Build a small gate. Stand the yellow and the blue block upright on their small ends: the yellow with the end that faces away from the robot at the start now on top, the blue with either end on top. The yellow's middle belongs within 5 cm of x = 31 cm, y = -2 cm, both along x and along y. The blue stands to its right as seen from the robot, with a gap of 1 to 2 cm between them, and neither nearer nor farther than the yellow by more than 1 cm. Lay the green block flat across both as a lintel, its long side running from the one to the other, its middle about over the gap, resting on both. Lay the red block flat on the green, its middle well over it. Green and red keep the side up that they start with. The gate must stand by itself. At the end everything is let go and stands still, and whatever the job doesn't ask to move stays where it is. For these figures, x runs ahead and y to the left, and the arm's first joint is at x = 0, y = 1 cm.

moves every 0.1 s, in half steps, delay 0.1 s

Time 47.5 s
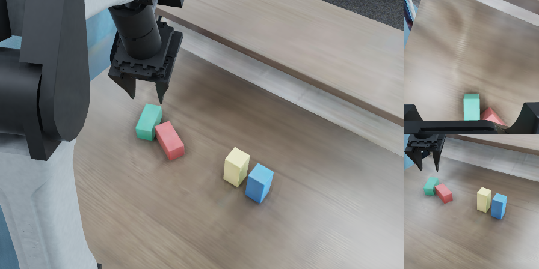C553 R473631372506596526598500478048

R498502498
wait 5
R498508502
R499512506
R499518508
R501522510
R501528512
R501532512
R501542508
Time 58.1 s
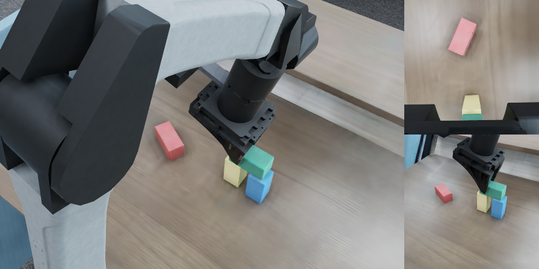C553 R511631341477596514560503580051

R504498504502500498505
R507496507
R507496507
R507496507
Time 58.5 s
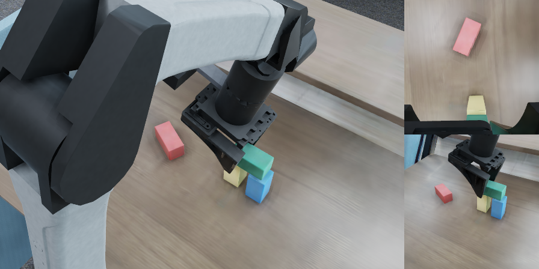C553 R511632341477596514560503580052

R507496507
R507486507504500496523
R507478507504500496523
R507458507502500496512
R507438507
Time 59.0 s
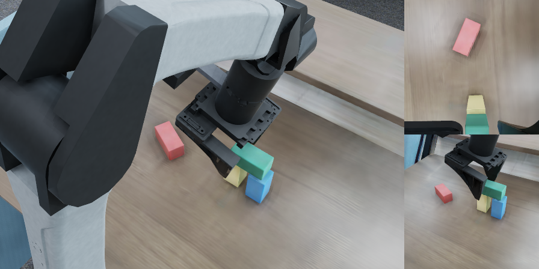C553 R511630341477596514560502580075

R499438510500504496500
R487448511497506494500
R456470519491518493500
R433482531485528489500
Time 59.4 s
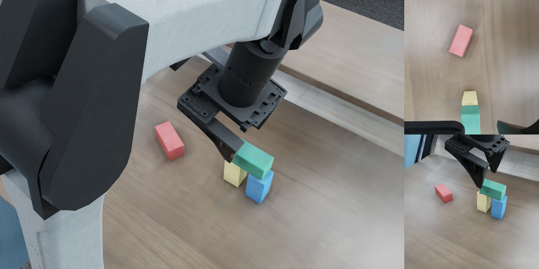C553 R510623343480597516562500578074

R407498550480542482500
R395514559475556476500
R405540558475562474500
R419562552475564476500
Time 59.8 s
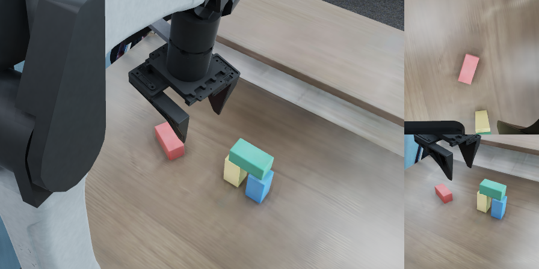C553 R490622352488599508572503569074

R454568541480556480500
R477558532486546483500
R499530526497532486500
R506516523501520488500
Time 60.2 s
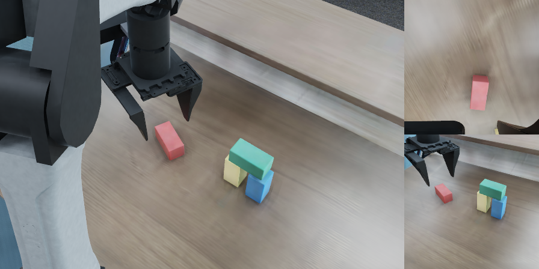C553 R483630355495600500585505552074

R508512521501512490500
R508512519499506492500
R506512519499504494500
R506512519
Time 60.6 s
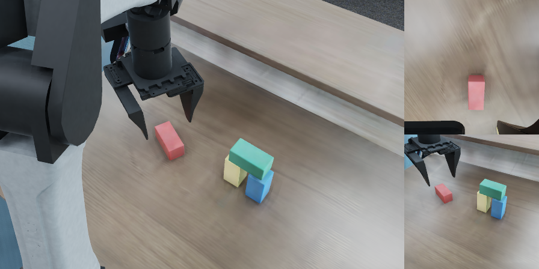C553 R483631355497600500587503548074

R504510516
R503506510
R503500506
hold
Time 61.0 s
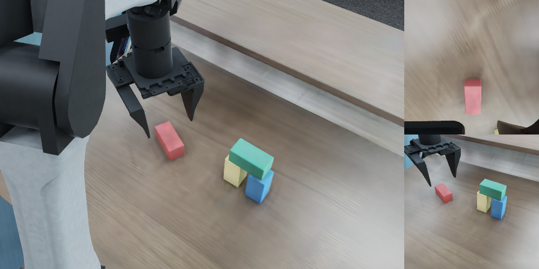C553 R484632357499600500588501548074

hold
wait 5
R495516507
R491532513
R489554515
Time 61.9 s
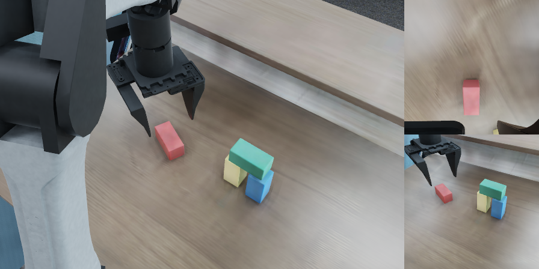C553 R484634359499600500588501548074

R491570513
R492570505
R495570492
R495550490498500500486
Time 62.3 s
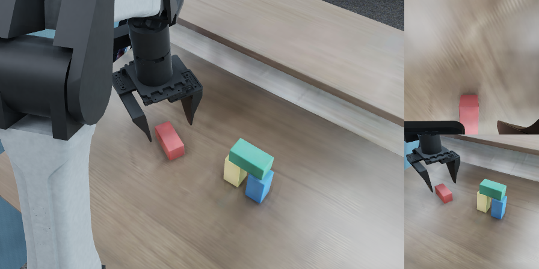C553 R483642361499600500588501548074

R495534492500498500486
R495520492
R495516488498498500506
R494514484
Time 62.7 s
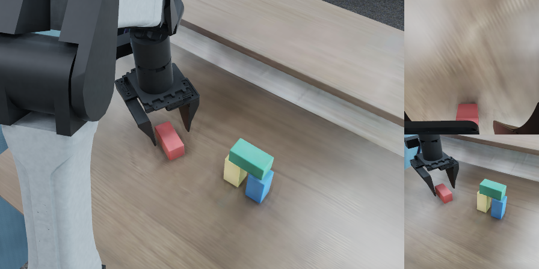C553 R483645362500600502588499548058

R494514482
R494514481494500503500
R494514481494500503500
R494512482
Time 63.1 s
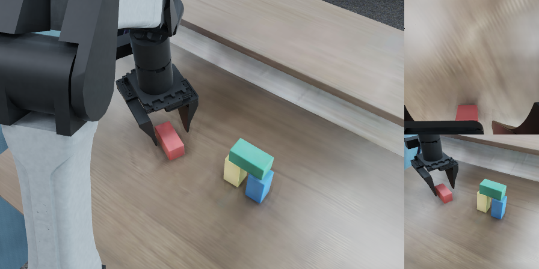C553 R483646360499600501588500548059

R495506490
R498502496
hold
hold
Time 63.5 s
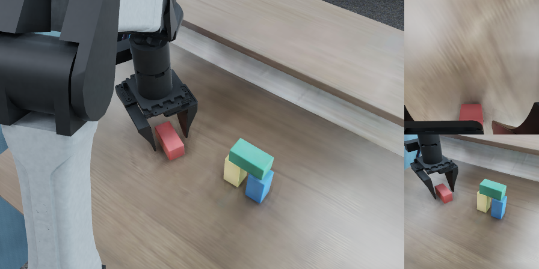C553 R483647360499600500588501548059

R498500500500500500460
R498500500500500500460
R498500500500500500460
R500500500500500500474
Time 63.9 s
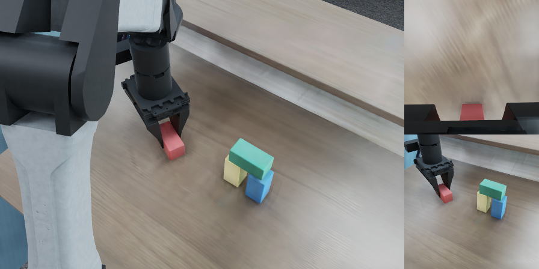C553 R482647359499600500587501548026

R500500502500500500475
R500500500500500500475
R500500500500500500475
R500490500
R500480500
R500452500
R500424500
R512384497502496500490
R521352494504492500490
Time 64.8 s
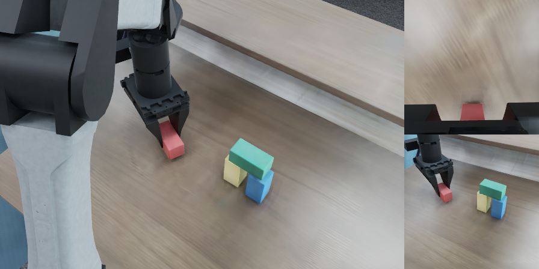C553 R483641360499600498587502549026

R553342472506482499490
R581348450504470500490
R618380416500458500490
R639410400496446500490
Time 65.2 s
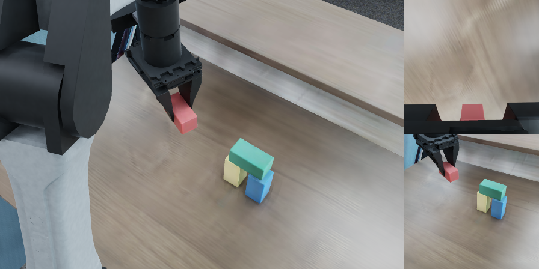C553 R493624356500600501583500556026

R629446407496440500490
R613472422498440500490
R575492448500448500490
R545506463500456500490
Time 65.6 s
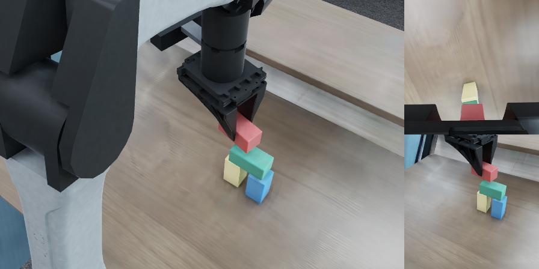C553 R514621342498600498571503571026

R520502484504468498490
R514494497508480495490
R510488503510488495490
R510492503508492495490
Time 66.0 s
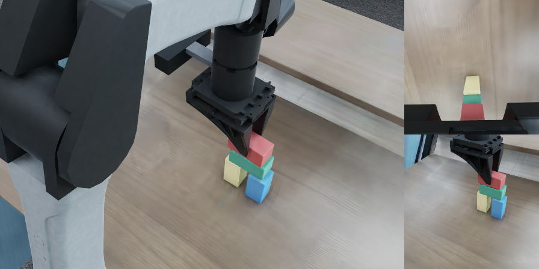C553 R515624341497600497562504579026

R508494501506494495490
R506498499506496497490
R506498499506496497490
R506496499504496498490
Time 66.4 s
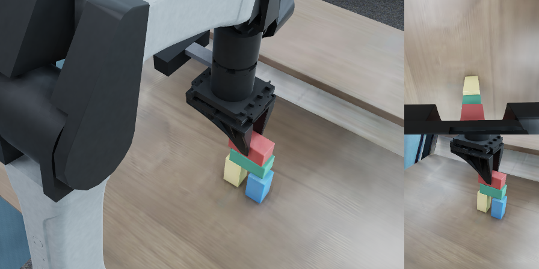C553 R515624341498600498561503579026

R508496499504496498490
R508496499
R508496499
R508496499
R506496499
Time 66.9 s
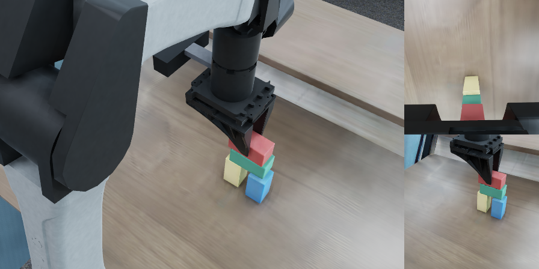C553 R515624341498600498560503580026

R506496499
R506496501
R504498502
hold
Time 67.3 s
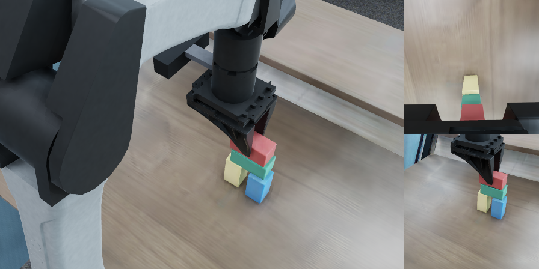C553 R516624340498600499560502580026

hold
hold
R500496500
R500492500
R500490498
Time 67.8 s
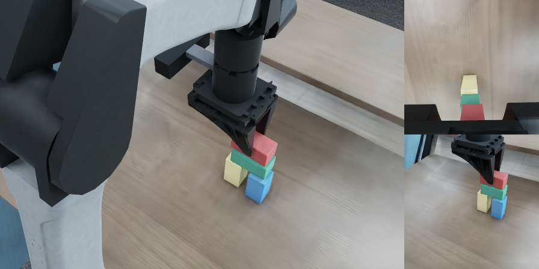C553 R516624341499600499560501580026

R499488494
R499488492
R501488488
R499490490
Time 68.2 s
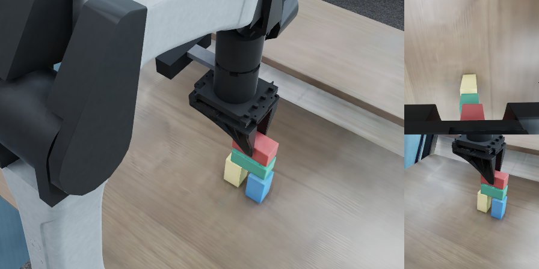C553 R517624340499600500560501580026

R497492490
R495494492
R495496494
R495498494
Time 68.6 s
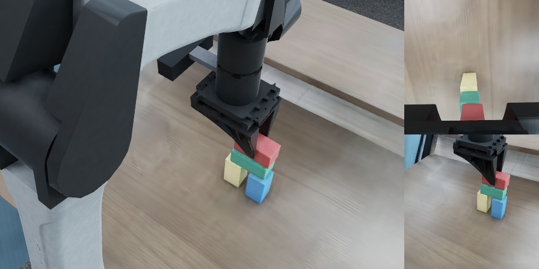C553 R517624340499600500560501580026

R493498495
R495498494
R495498494
R493498495
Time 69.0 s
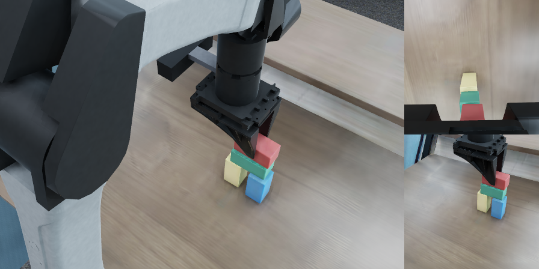C553 R517624340499600500560500580026

R495498494
R495498494
R495498494
R495498494
R495498494
R495498494
R496498496
R496498496
R496498496
R498498498
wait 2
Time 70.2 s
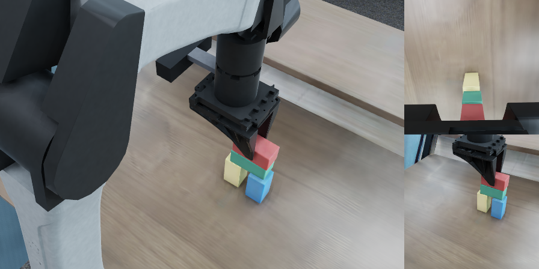C553 R517624339498600499560502580026

hold
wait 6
R500498502502500500527
R500498502502500500527
R500498502502500500526
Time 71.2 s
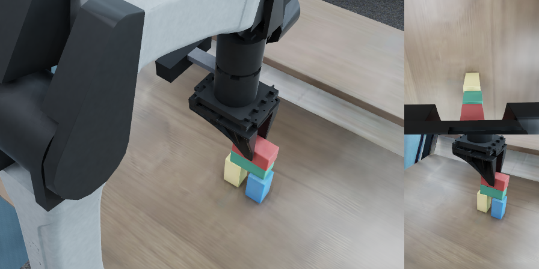C553 R517624339498600499560502580046

R500498502500500500506
hold
hold
hold
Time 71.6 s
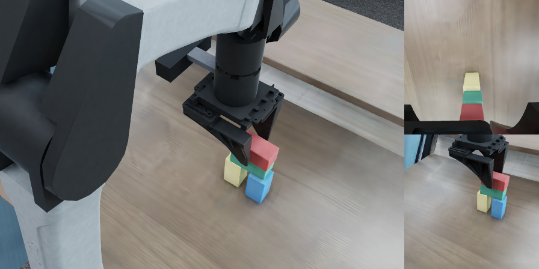C553 R517623339499600499560502580052

hold
R500492502500500500522
R500482502500500500522
R502456502502500500512
R502436504
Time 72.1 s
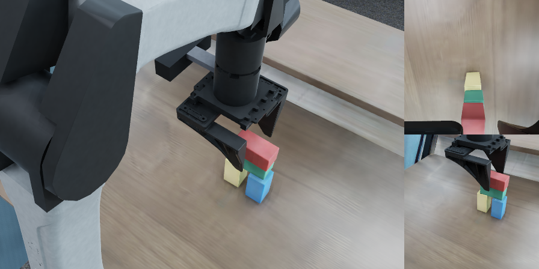C553 R517620339499600499560501580075

R491432487
R479440468
R469462455
R469480455
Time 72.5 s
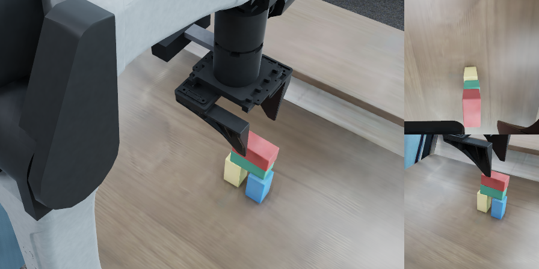C553 R515610337501600502560498580074

R479498468
R483514476492500505500
R490518485492500505500
R495516488494500505500
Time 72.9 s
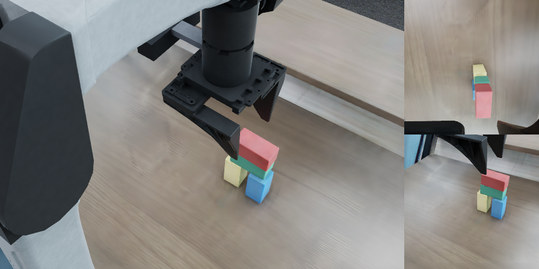C553 R513609334500600502560498580074

R495514490494500505500
R495514490494500505500
R495512492
R497510494
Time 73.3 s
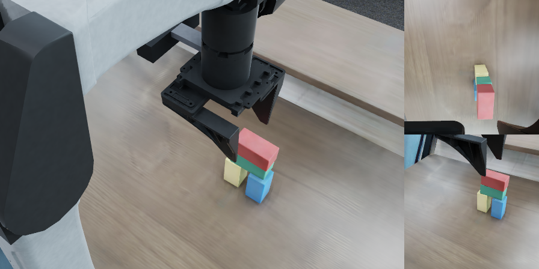C553 R512610333499600500560500580074

R500508496
R500506498
R500504500
hold
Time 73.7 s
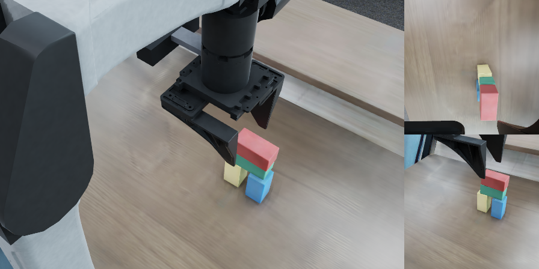C553 R512610333499600500560501580074

hold
hold
hold
hold
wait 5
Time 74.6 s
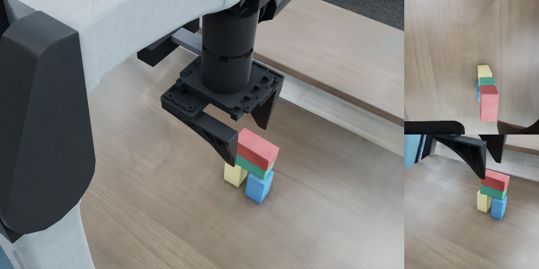C553 R512611333498600499560502580074

hold
hold
hold
hold
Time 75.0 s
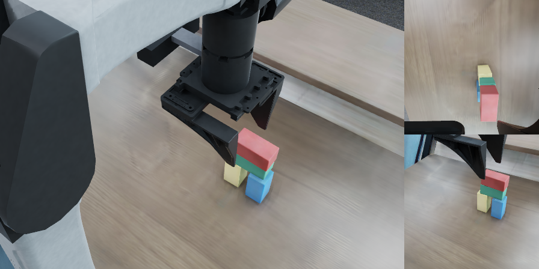C553 R512611333498600499560502580074

hold
hold
hold
hold
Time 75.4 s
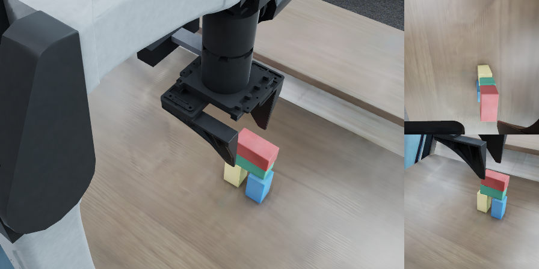C553 R512611333498600499560502580074

hold
hold
hold
hold
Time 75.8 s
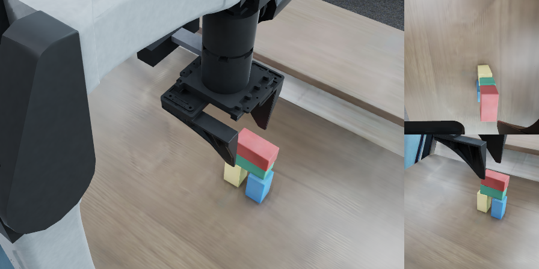C553 R512611333498600499560502580074

done
